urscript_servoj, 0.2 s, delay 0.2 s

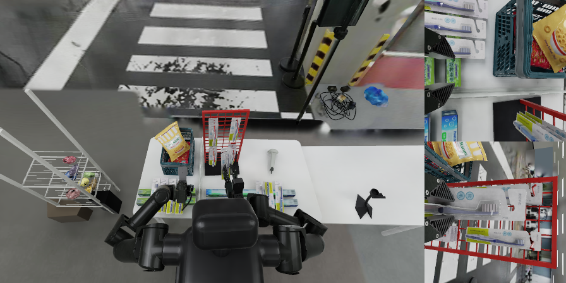R joints -21 -44 52 -150 -57 29 -73, 416 -53 405, 96 17 -24, 17 -98 0, 21. L joints -9 43 -24 -127 104 48 79, 388 182 186, 49 0 -87, 1 -100 1, 37. Camera -89 33 1429, 54 0 -84, 1 -100 1
servoj([-0.3676, -0.7647, 0.9161, -2.6265, -0.9914, 0.5043, -1.2799]) # right
rq_move(205) # right
servoj([-0.1612, 0.7521, -0.4266, -2.2080, 1.8184, 0.8348, 1.3852]) # left
rq_move(167) # left

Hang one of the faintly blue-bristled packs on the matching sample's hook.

servoj([-0.5050, -0.5200, 0.9477, -2.4510, -0.8765, 0.5885, -1.2244]) # right
rq_move(221) # right
servoj([-0.4073, 0.7977, -0.5827, -1.7693, 2.1755, 0.9901, 1.4012]) # left
